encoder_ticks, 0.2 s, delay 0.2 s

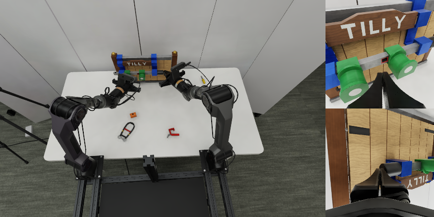R joints 19 115 -53 -17 -42 9, 479 -96 158, 83 49 -27, -51 86 0, 0. L joints -27 109 -48 1 -37 -1, 443 89 159, 84 -42 -34, -44 -90 1, 0. Camera -171 -48 936, 47 -2 -88, -5 -100 0
2261,3354,1442,1860,1569,2152,0,1743,3290,1503,2058,1633,2032,0

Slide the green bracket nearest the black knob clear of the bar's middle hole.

2261,3354,1442,1860,1569,2152,0,1744,3315,1470,2072,1640,2027,0
